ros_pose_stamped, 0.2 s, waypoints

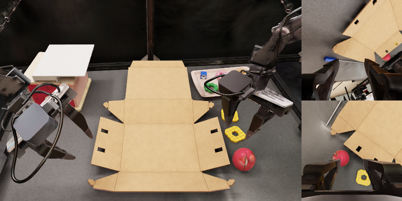R 34 -174 98, -26 23 -94, 84 54 -10, 46. L -2 175 122, -13 -60 -79, 62 -67 41, 46. Camera -314 55 530, 73 -6 -69, -8 -100 0
right_pose: {position: {x: 0.0344, y: -0.1740, z: 0.0982}, orientation: {x: -0.479, y: -0.860, z: -0.039, w: 0.171}}
right_gripper: {position: 0.0463}
left_pose: {position: {x: -0.0017, y: 0.1753, z: 0.1224}, orientation: {x: 0.900, y: 0.293, z: -0.162, w: 0.279}}
left_gripper: {position: 0.0460}

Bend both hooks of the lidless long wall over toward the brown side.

right_pose: {position: {x: 0.0176, y: -0.1604, z: 0.1011}, orientation: {x: -0.392, y: -0.899, z: -0.026, w: 0.194}}
right_gripper: {position: 0.0465}
left_pose: {position: {x: -0.0034, y: 0.1696, z: 0.1181}, orientation: {x: 0.930, y: 0.232, z: -0.159, w: 0.235}}
left_gripper: {position: 0.0456}
